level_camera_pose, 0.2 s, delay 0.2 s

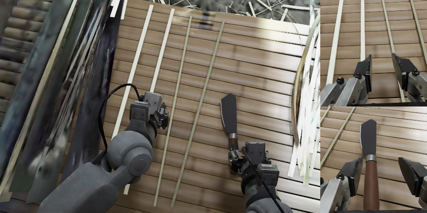R 217 1127 442, 2 62 79, 100 1 -3, 51. L -6 1133 556, 18 69 70, 97 -3 -22, 27. Camera 1223, 0 90 44, 100 0 0
R554782361502562579600501497051 L498783389518569570597497478027

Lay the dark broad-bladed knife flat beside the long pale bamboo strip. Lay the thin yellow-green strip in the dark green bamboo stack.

R552785364502567574600500498048 L504786394514574565598499480024
